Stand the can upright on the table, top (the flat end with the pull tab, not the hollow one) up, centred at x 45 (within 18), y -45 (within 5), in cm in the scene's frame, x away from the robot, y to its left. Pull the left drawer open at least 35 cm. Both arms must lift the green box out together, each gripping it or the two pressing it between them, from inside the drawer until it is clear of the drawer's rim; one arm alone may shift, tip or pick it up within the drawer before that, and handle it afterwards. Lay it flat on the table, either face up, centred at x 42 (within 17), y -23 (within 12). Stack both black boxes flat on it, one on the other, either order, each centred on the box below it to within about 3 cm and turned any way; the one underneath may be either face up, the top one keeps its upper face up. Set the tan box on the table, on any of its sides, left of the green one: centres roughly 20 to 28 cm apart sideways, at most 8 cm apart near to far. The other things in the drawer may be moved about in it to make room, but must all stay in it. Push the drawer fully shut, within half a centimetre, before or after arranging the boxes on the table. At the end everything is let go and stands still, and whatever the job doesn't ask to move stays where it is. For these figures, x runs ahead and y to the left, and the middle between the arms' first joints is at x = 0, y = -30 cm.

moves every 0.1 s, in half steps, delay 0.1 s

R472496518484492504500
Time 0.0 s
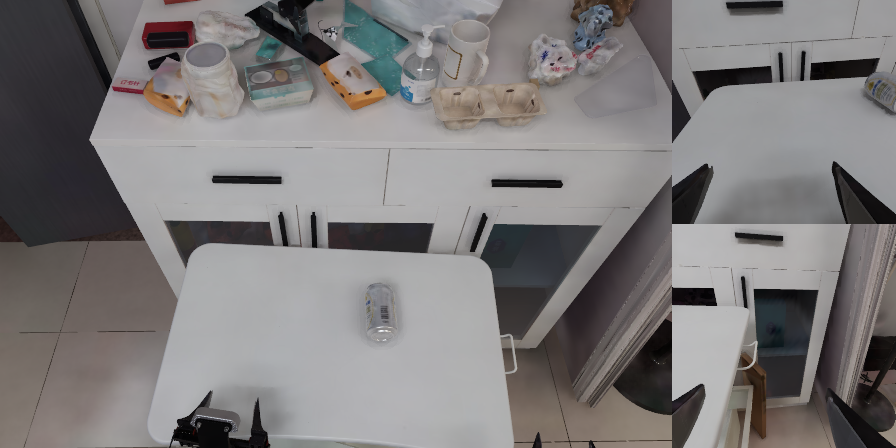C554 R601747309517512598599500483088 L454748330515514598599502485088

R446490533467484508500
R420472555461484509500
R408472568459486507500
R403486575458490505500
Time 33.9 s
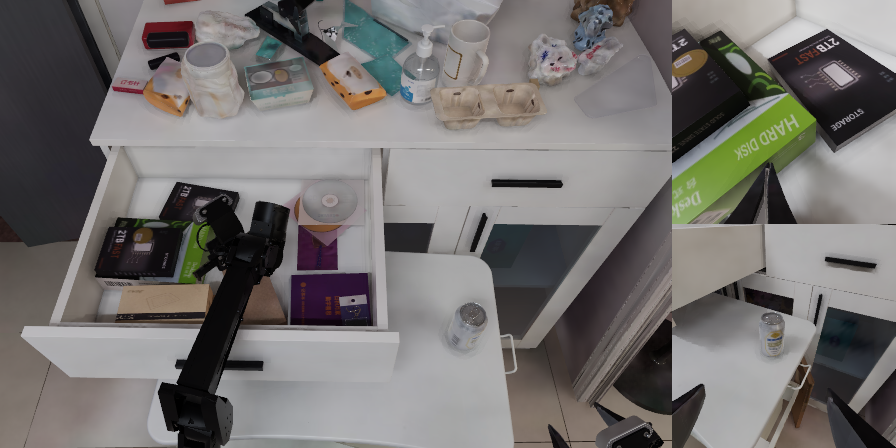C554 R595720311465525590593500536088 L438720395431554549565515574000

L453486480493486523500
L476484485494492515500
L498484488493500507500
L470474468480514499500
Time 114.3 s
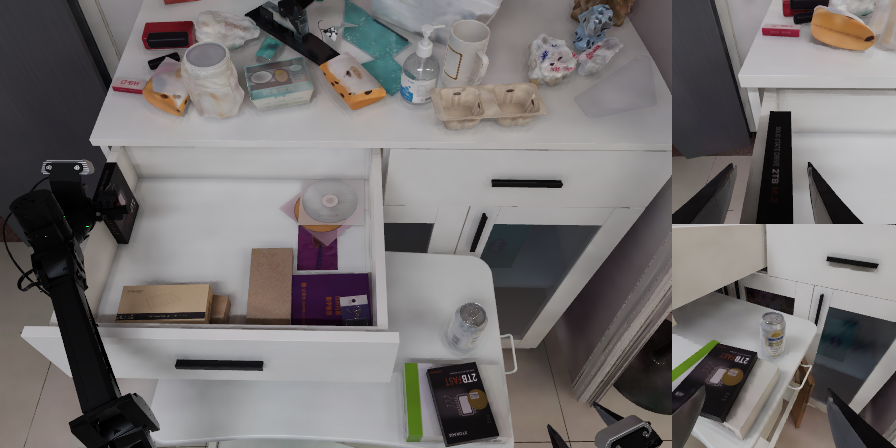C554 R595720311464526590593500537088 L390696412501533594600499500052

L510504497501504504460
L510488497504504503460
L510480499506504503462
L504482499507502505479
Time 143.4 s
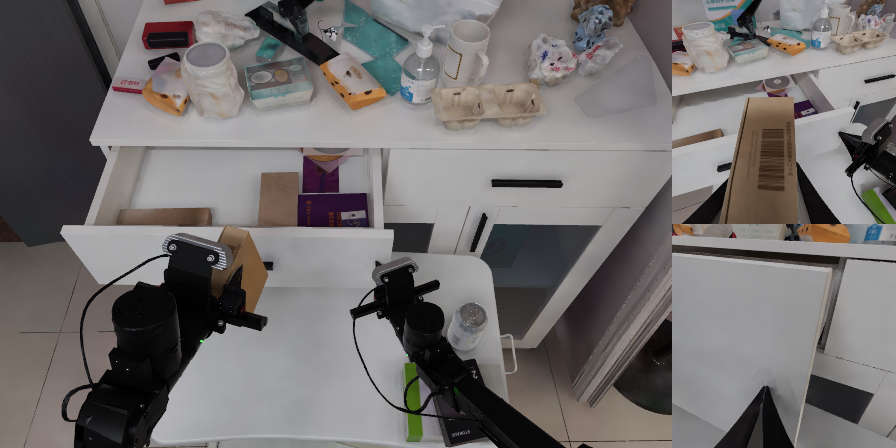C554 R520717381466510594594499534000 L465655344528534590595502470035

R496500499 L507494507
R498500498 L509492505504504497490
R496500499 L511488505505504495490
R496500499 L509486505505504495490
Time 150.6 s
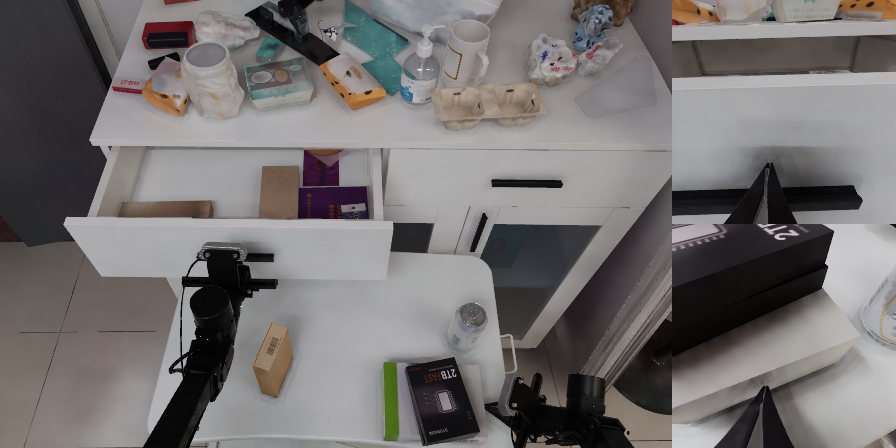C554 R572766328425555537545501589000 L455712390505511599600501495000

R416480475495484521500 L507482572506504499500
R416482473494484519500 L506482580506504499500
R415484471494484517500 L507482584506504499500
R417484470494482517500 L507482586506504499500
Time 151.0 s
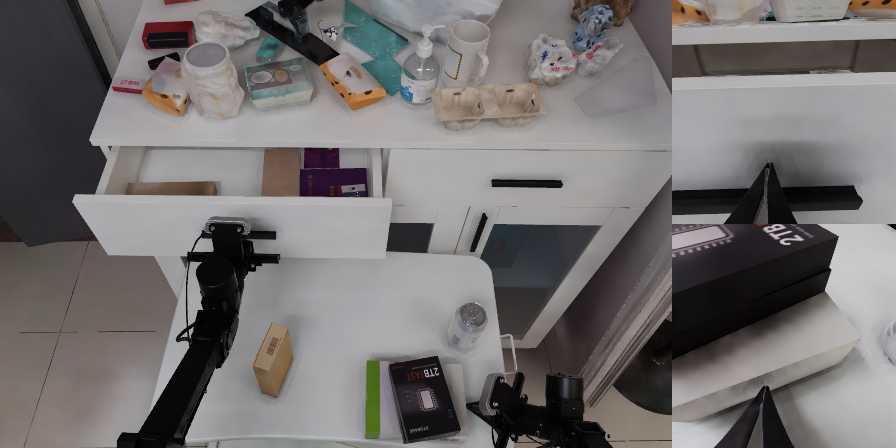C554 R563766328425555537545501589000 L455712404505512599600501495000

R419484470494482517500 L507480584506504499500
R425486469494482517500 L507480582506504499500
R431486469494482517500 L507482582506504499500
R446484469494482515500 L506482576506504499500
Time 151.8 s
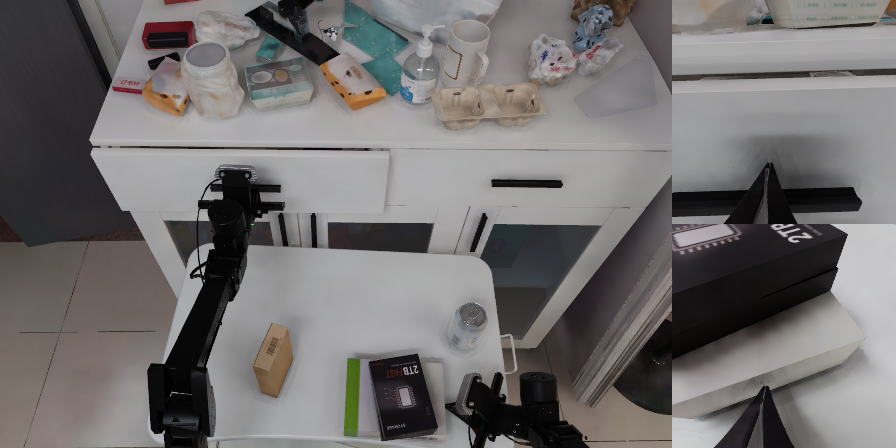C554 R554766328425555536545502589000 L456711433505511599600501495000

R525482479497492508500 L504488530
R525470475498488512500 L505488522
R520460471498488516500 L504488518
R527438462501500520500 L503488510
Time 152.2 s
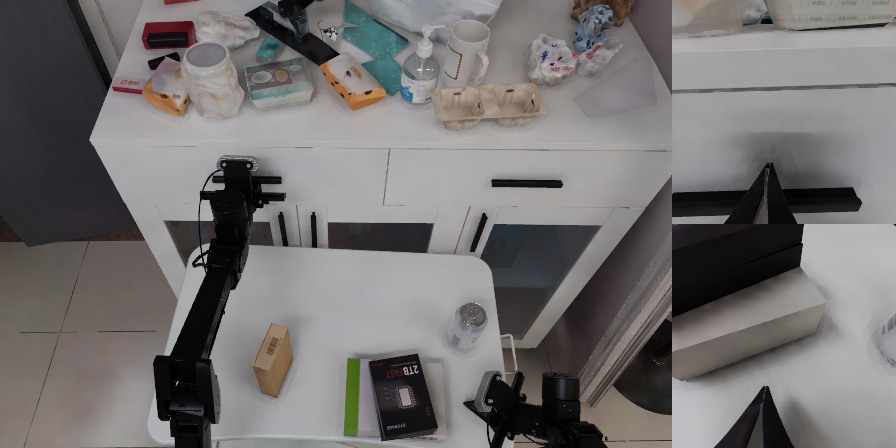C554 R565765329428557540549501587000 L456711437505512599600501495000

R534418453503510524500 L503486508506502499500
R533400443506520528500 L503486510508504499500
R530396438506528531500 L503488510510504499500
R532394439510534531500 L503486510510504499500
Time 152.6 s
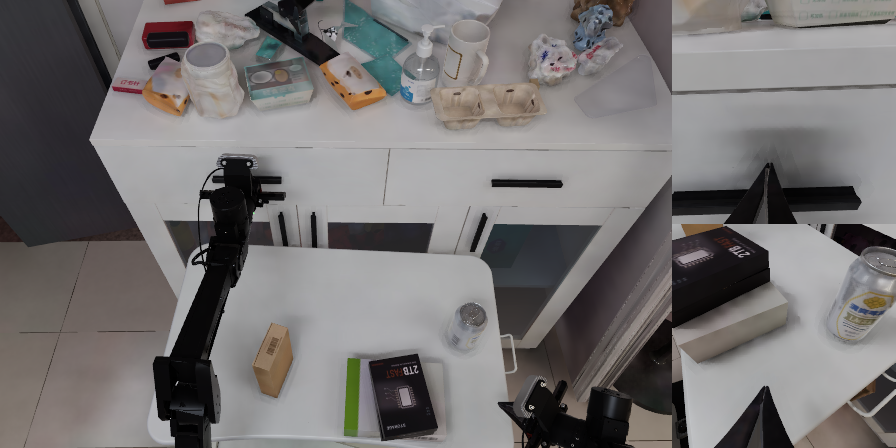C554 R578750324435551556564498577000 L456711437505514599600501495000

R535396445514538530500 L505486509510504499500
R535402447518536528500 L505486509510504499500
R534406449519534526500 L503486510510502499500
R523424457517526520500 L503486510510502499500
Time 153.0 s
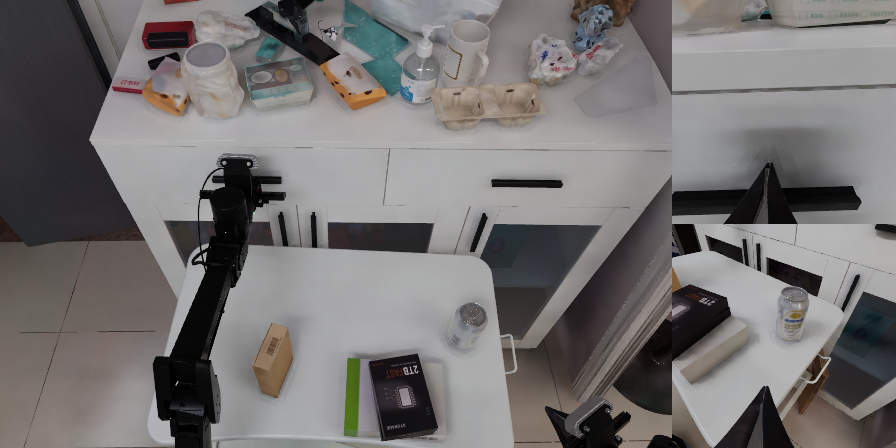C554 R592730316456536582587496549000 L456711437505514599600501495000

R512440466514520516500 L503486510510504499500
R491470479506504515500 L503486510510504499500
R478490489502492512500 L503486510510504499500
R473498493499486510500 L505486509510504499500
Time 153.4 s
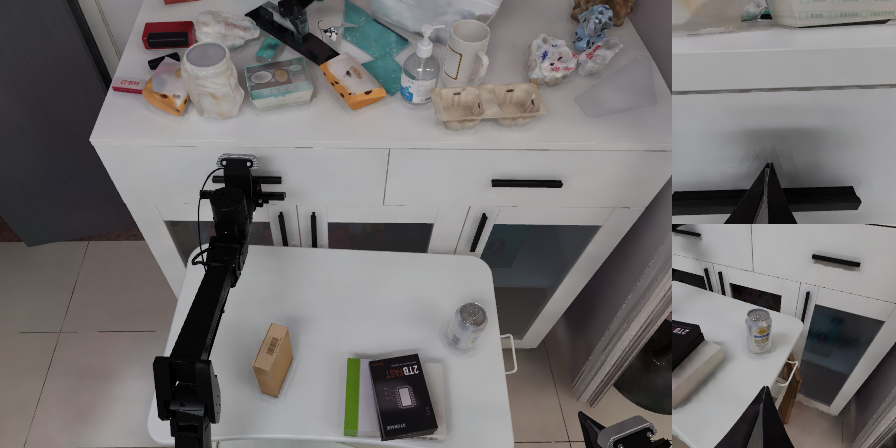C554 R599721311471526592595496531000 L456711437504514599600501495000

R471498496501484508500 L505486509510504499500
R469498494501484508500 L503486510510504499500
R469498494501484506500 L503486510510504499500
R469498494501482506500 L503486510510504499500
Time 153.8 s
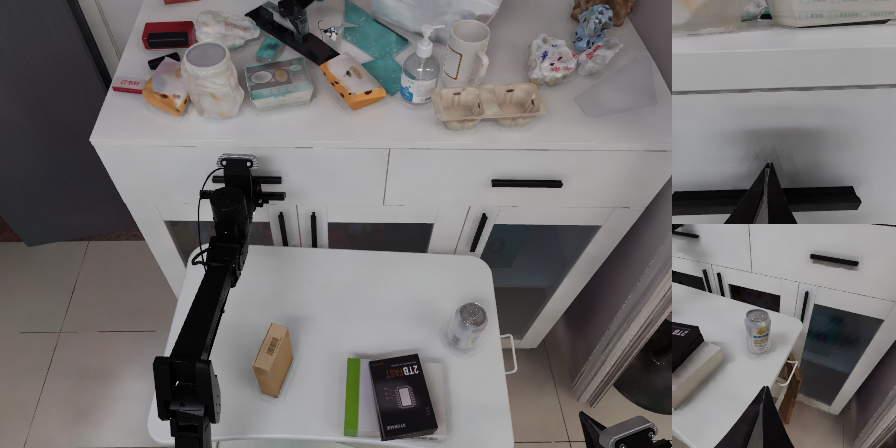C554 R599721311472526592595497530000 L456711437504514599600501495000

R469500496501482506500 L505486509510504499500
R469500494501482508500 L505486509510504499500
R469498494501482508500 L503486510510504499500
R469498494501482506500 L503486510510504499500
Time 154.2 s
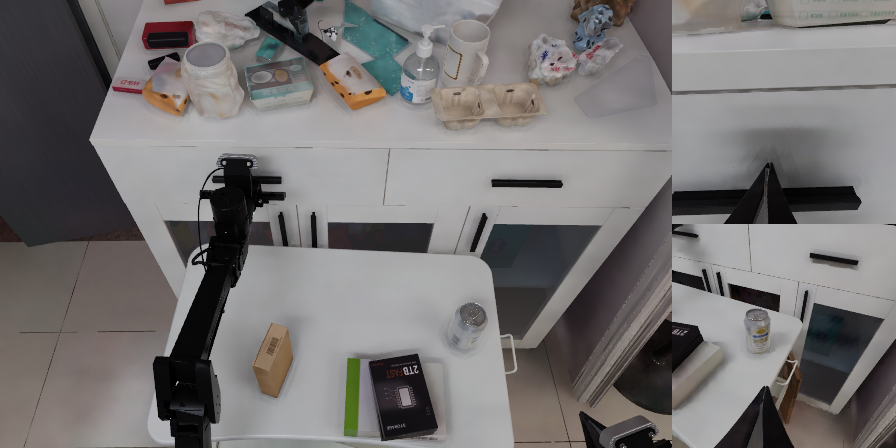C554 R599721311472527592595497530000 L456711437504514599600501495000

R467498494501482506500 L503486510510504499500
R467496494501482506500 L505486509510504499500
R467496494501482508500 L505486509510504499500
R467496494501484506500 L503486510510504499500
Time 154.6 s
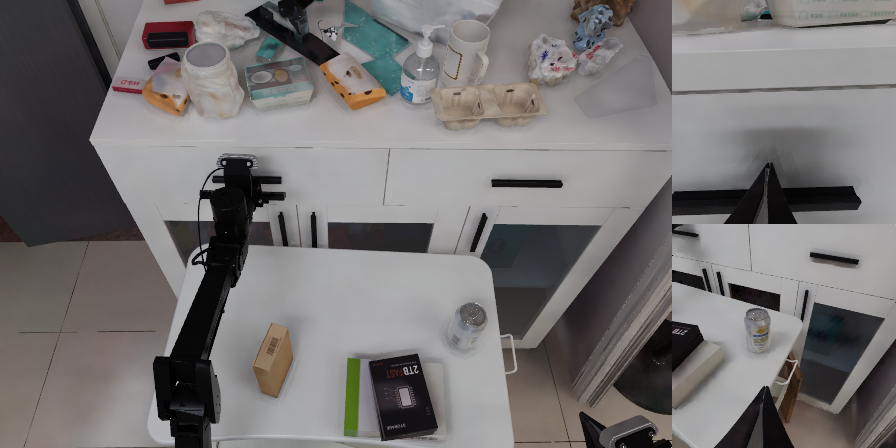C554 R599721311472527592595497530000 L456711437504514599600501495000

R467496494501484506500 L503486510510504499500
R469496494501484506500 L503486510510504499500
R469498494501484508500 L505486509510504499500
R469498494501482508500 L505486509510504499500
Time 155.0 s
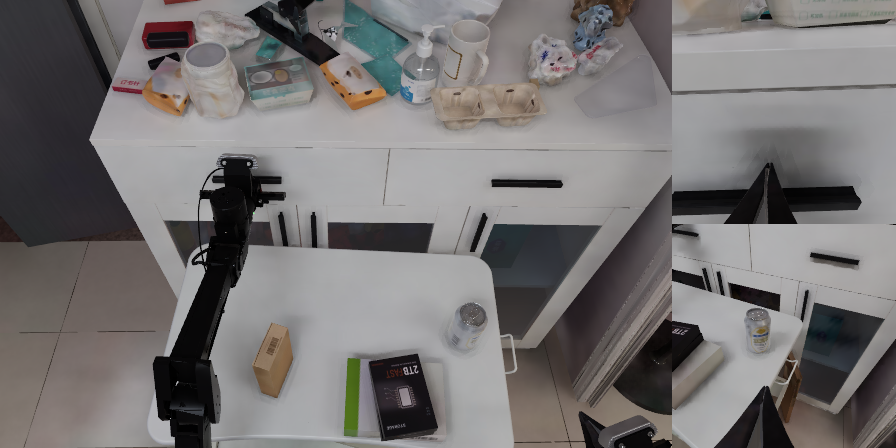C554 R599721311472527592595497530000 L456711437504514599600501495000

R471498494501482508540 L503486477508502499540
R469498494501482506540 L501484447504502499540
R467496494503482506540 L502476421500502500540
R467496494503482506540 L503456413502502502540
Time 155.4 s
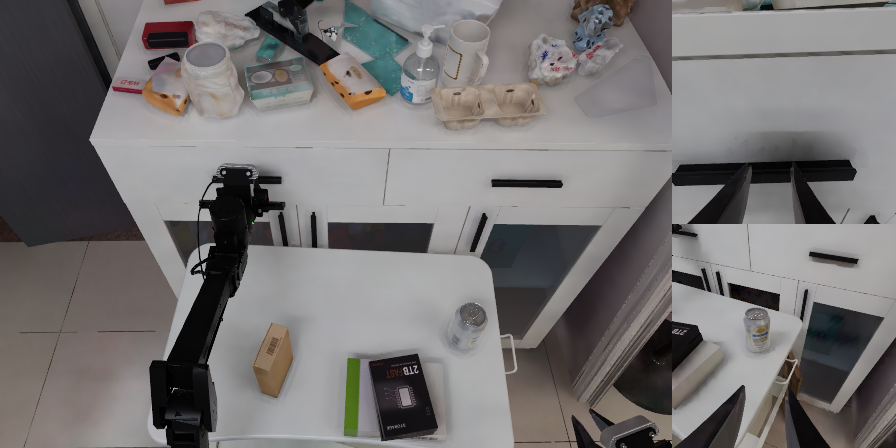C554 R599721311472527592596498530031 L456714433504515599600501495030

R467496494503482506540 L502454405502502500540
R467498494501482506528 L499462397498502500528
R467498494501482508512 L498462393496502499512
R467498494501482508500 L498464393
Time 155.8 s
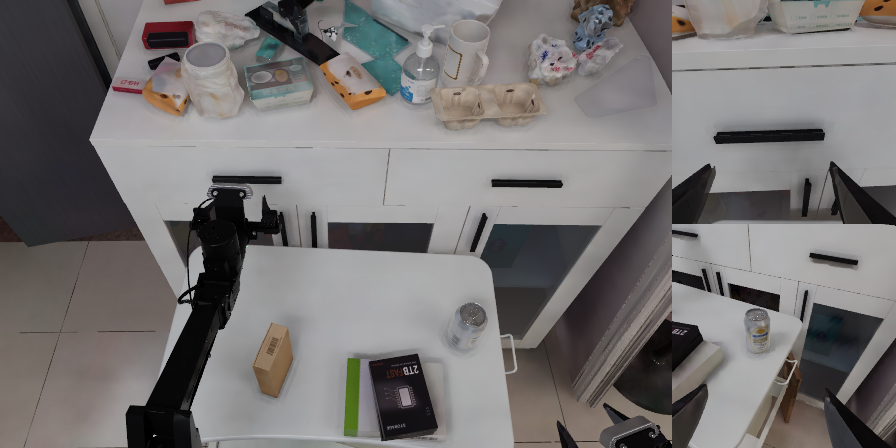C554 R599721311472527592595497530084 L456707415505516599600501495084

R467498494501482506500 L501472411496504499500
R467498494501482506500 L501480427
R467498494501482508500 L501492460
R469498494501482508500 L502500488
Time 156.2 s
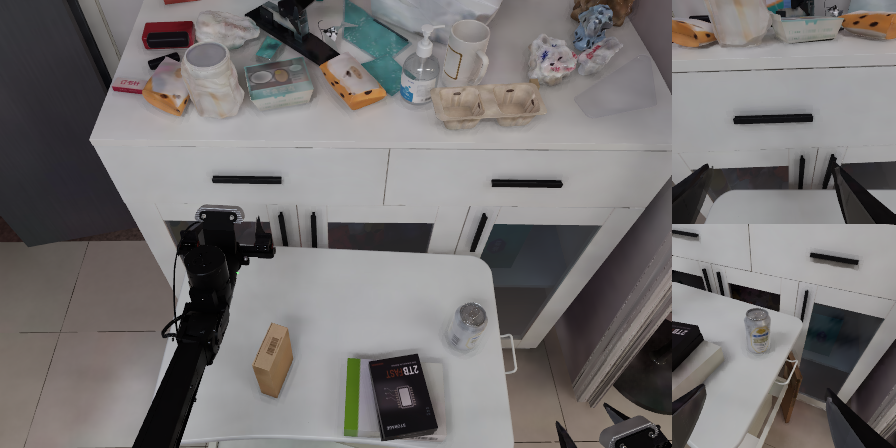C554 R599721311472527592595497530087 L455699396505517598600501494087

R469496494501482506500 L504506499
R467496494501482506500 L504504499
R467496494503482506500 L504502499
R467496494503482508500 L504502501
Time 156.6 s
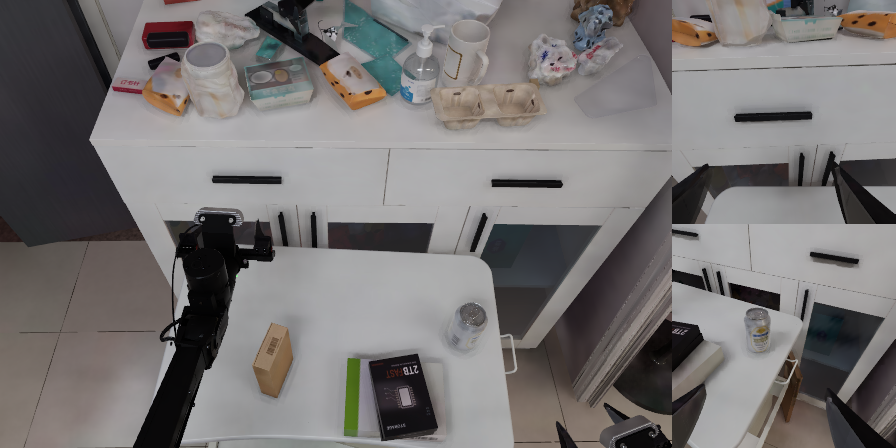C554 R599721311472527592595497530087 L455700395506518598600501494087

R467496494503484506500 L504500501
R467498494501482508500 L504500501
R469500496501484508500 L504502499
R469500496501484508500 L504500501
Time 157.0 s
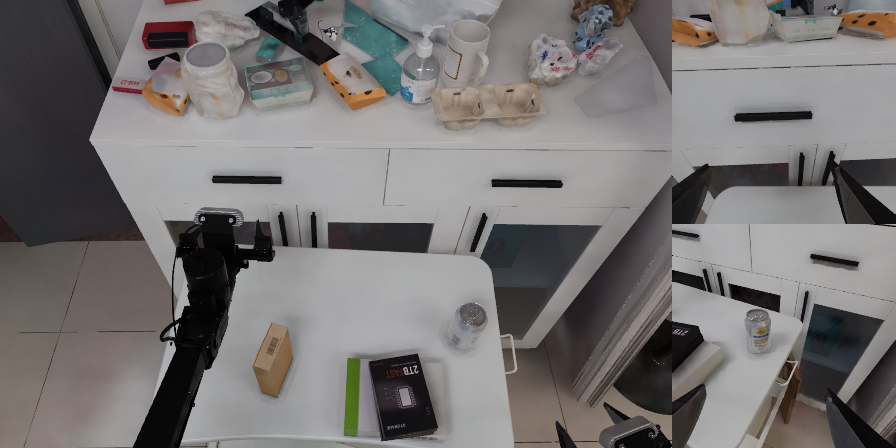C554 R599721311472526592595497530087 L455700395506518598600501494087

R469498494501482506500 L504500501
R471500494501482506500 L504500501
R469498494501482506500 L504500501
R467496494501482506500 L504500501
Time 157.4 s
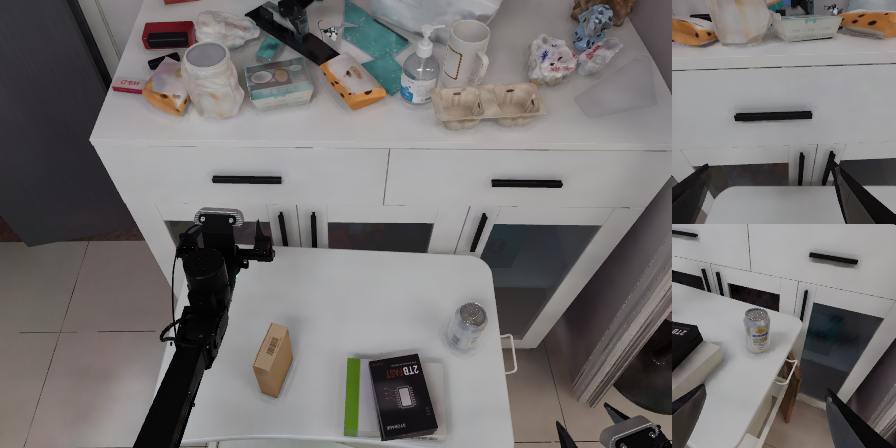C554 R599721311472527592595497530087 L455700395506518598600501494087

R467496494501482508500 L504500499
R467496494501482508500
R467496494501482506500
R467496494501482506500
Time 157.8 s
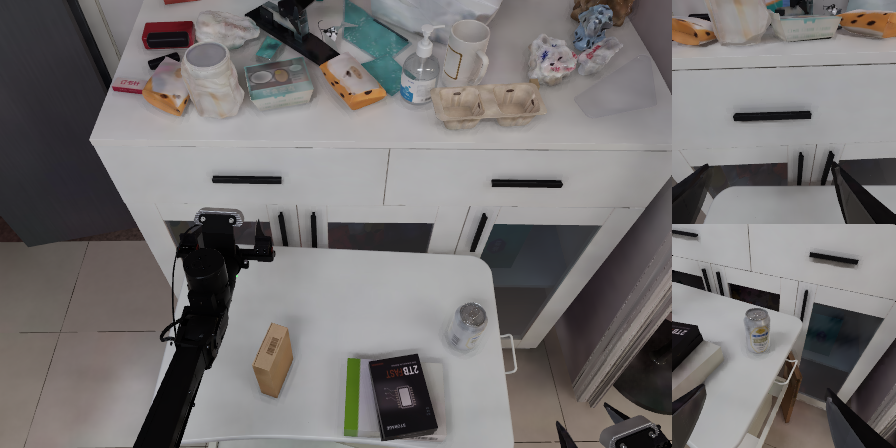C554 R599721311472527592595497530087 L455700395506518598600500494087

R467496494501482506500
R469498494501482506500
R469498494503484506500
R467496494503484508500
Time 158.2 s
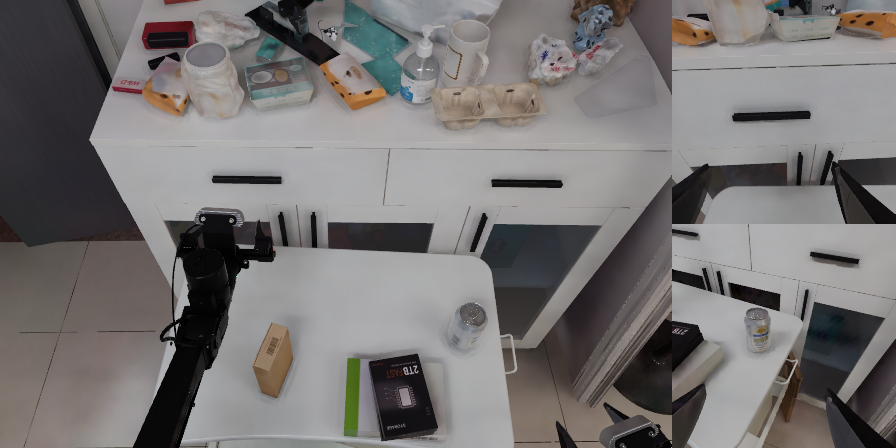C554 R599721311472527592595497530087 L455700395506518598600500493087

R469496494501482508500
R469500496501482508500
R467498494501482506500
R467496494501482506500
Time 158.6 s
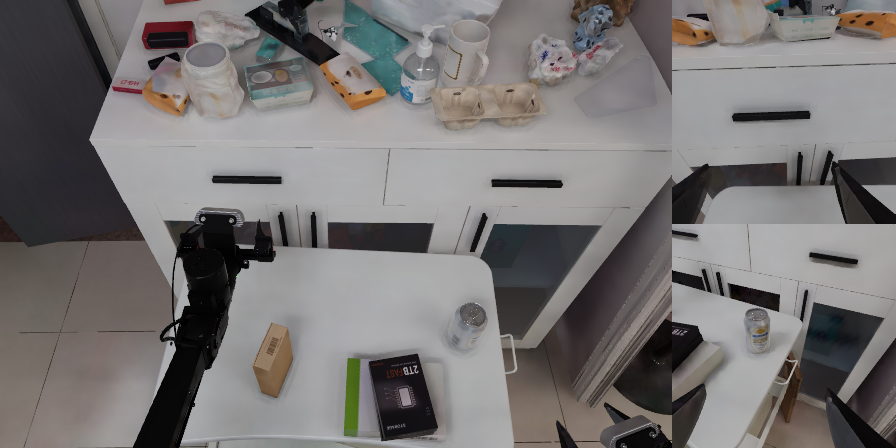C554 R599721311472527592595497530087 L455700395507518598600500493087

R467498494501482506500
R469498494501484506500
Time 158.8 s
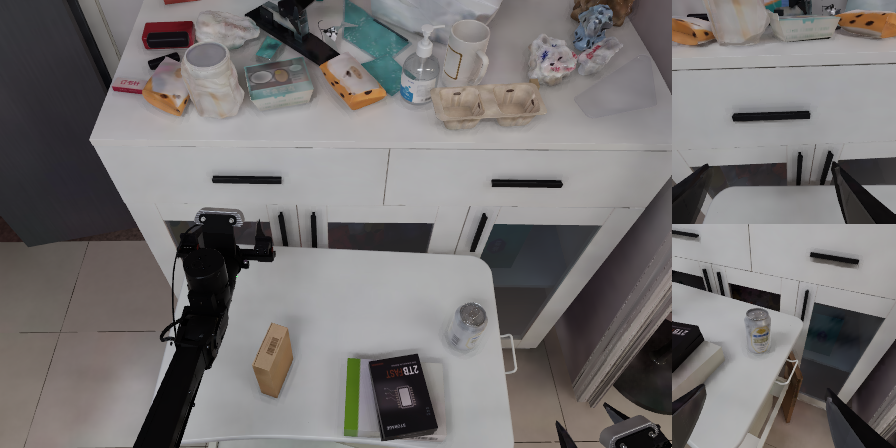C554 R599721311472527592595498530087 L455700395507518598600500493087

done
